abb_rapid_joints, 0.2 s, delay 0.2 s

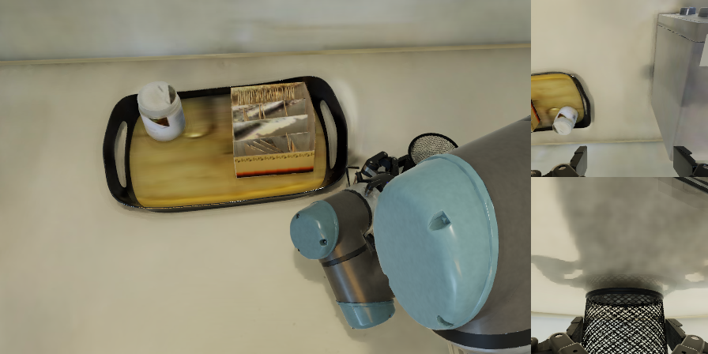R joints 116 -49 125 -192 -152 61, 510 -261 40, 58 -70 -42, 77 64 -1, 85. L joints 73 -126 111 -102 -82 -15, 372 464 424, 48 0 -88, 0 100 0, 88. Camera 0 0 855, 53 3 -85, 1 -100 -2
T_ROB_R: MoveAbsJ [116.2,-49.0,124.9,-192.1,-152.0,60.5], vmax, fine, tool0;
T_ROB_R: g_MoveTo 85.1;
T_ROB_L: MoveAbsJ [73.2,-126.3,111.2,-102.4,-82.3,-14.5], vmax, fine, tool0;
T_ROB_L: g_MoveTo 87.6;

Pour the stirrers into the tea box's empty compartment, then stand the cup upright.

T_ROB_R: MoveAbsJ [116.3,-48.1,124.7,-192.9,-151.9,60.6], vmax, fine, tool0;
T_ROB_R: g_MoveTo 45.7;
